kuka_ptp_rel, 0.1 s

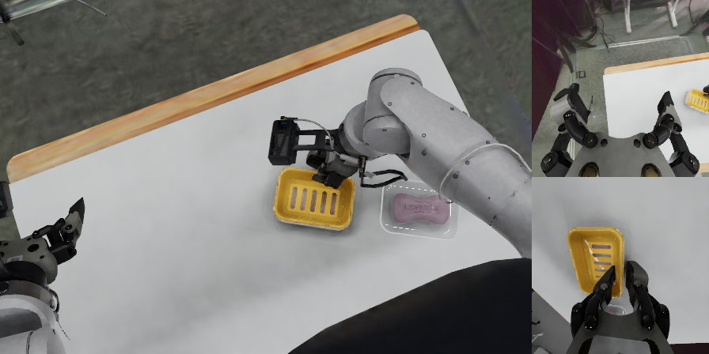R joints -50 -66 48 -63 -52 -38 62, 436 -147 32, 3 37 -93, 86 -48 -16, 18. L joints 84 -44 -75 -126 53 27 -49, 459 257 295, 80 -9 -59, -13 -99 -3, 120. Camera 193 43 1097, 24 -9 -97, -36 -93 0

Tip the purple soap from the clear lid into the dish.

R: PTP_REL {A1 0.03, A2 0.46, A3 0.41, A4 -1.50, A5 1.23, A6 0.26, A7 1.72}
R: GRIP(18.3)
L: GRIP(120.4)
